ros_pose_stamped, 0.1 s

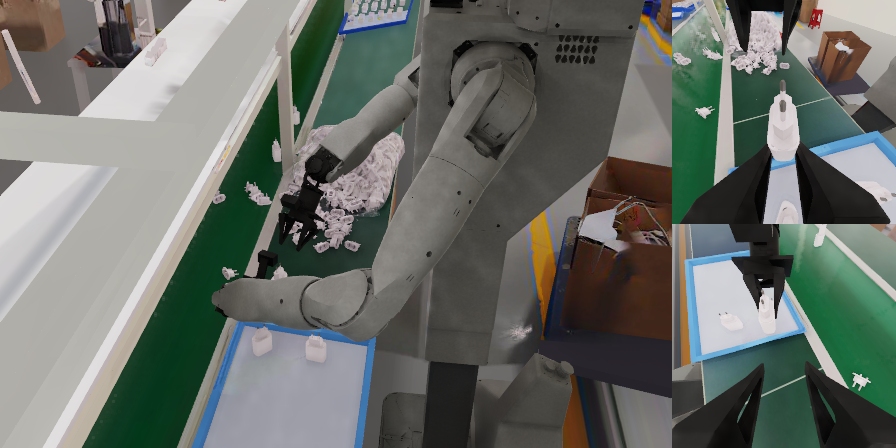R 439 -79 200, 29 68 -68, 92 -38 1, 49. L 456 44 142, -30 -81 -51, -94 34 0, 26. Base. Head 0 60. Camera 130 1456 1328, 10 -82 -56, -99 -12 0
right_pose: {position: {x: 0.4389, y: -0.0788, z: 0.1998}, orientation: {x: -0.760, y: -0.511, z: -0.337, w: 0.221}}
right_gripper: {position: 0.0487}
left_pose: {position: {x: 0.4555, y: 0.0442, z: 0.1420}, orientation: {x: 0.497, y: -0.712, z: 0.286, w: 0.407}}
left_gripper: {position: 0.0258}
base: {forward: 0.0000, left: 0.0000, turn_left: 0.000}
head: {pan: 0.000, tilt: 1.048}

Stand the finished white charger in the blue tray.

right_pose: {position: {x: 0.4351, y: -0.0864, z: 0.2099}, orientation: {x: -0.758, y: -0.511, z: -0.339, w: 0.225}}
right_gripper: {position: 0.0496}
left_pose: {position: {x: 0.4500, y: 0.0713, z: 0.1439}, orientation: {x: 0.510, y: -0.702, z: 0.293, w: 0.401}}
left_gripper: {position: 0.0100}
